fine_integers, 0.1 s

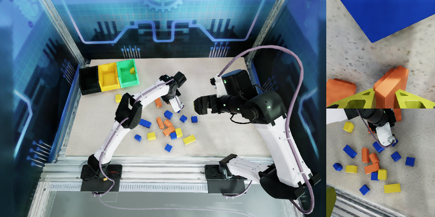R 194 -181 356, 50 37 -78, 31 -92 -24, 93. L 421 -41 28, 27 -2 -96, -52 84 -16, 13. Camera -159 -27 943, 49 3 -87, 1 -100 -3
19413,-18078,35615,-26709,-3350,-8194,9300,42122,-4091,2833,-8181,27646,-1371,1336

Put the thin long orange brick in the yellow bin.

19420,-18069,35615,-26704,-3339,-8203,9300,41428,-2789,1685,-8095,27754,-289,0
